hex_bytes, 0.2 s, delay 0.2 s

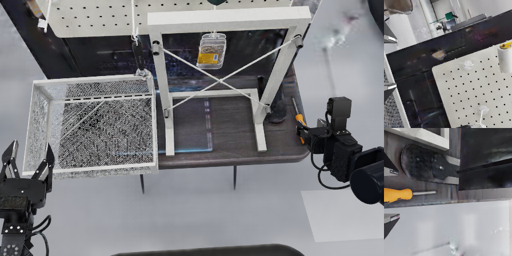R 335 852 386, -7 67 74, 100 0 9, 50. L -336 646 241, -5 1 100, 94 34 5, 54. Camera 925, 0 91 41, 100 0 0

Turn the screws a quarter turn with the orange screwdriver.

79B8098D48208047DD86C8008008008008008007C1
